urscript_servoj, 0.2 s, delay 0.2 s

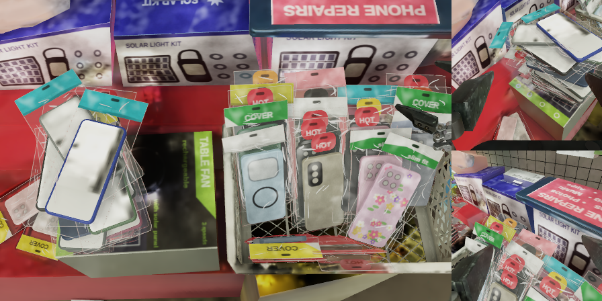R joints -154 32 137 137 90 -30 -19, 388 -260 588, 77 49 -42, 56 -83 6, 88. L joints 142 -25 -126 -105 -60 13 70, 357 399 564, 58 -66 -48, -80 -57 -17, 88. Camera 117 62 1123, 39 -8 -92, -21 -98 0
servoj([-2.6863, 0.5666, 2.3883, 2.3958, 1.5731, -0.5170, -0.3362]) # right
rq_move(0) # right
servoj([2.4866, -0.4290, -2.1943, -1.8380, -1.0517, 0.2238, 1.2192]) # left
rq_move(0) # left

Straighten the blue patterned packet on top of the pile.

servoj([-2.7072, 0.3866, 2.4400, 2.4228, 1.6439, -0.5941, -0.1813]) # right
servoj([2.5060, -0.3003, -2.2093, -1.7636, -0.9954, 0.1927, 1.3076]) # left
